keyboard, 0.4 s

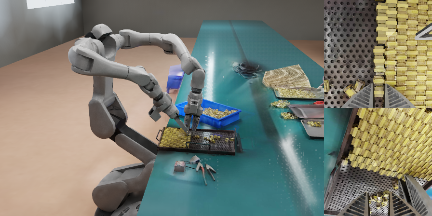R 115 704 1630, 55 79 27, -29 -13 95, 29. L 156 780 1724, -12 99 -4, -98 -11 14, 15. Camera 815, 0 34 94, 100 0 0

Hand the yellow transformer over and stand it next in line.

L> z15
